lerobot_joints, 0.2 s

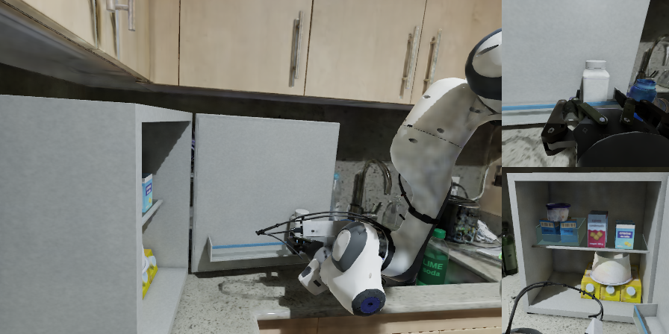R joints 121 -20 -138 -150 -160 101 -19, 549 -247 145, 77 -63 -3, -63 -77 0, 82. Camera 164 495 489, 63 -76 -17, -76 -65 6
{"j1.pos": 120.5, "j2.pos": -20.1, "j3.pos": -138.2, "j4.pos": -150.0, "j5.pos": -159.8, "j6.pos": 101.3, "j7.pos": -18.8, "grip.pos": 94}

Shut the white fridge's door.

{"j1.pos": 119.6, "j2.pos": 1.6, "j3.pos": -129.5, "j4.pos": -154.2, "j5.pos": -140.6, "j6.pos": 119.3, "j7.pos": -18.5, "grip.pos": 77}
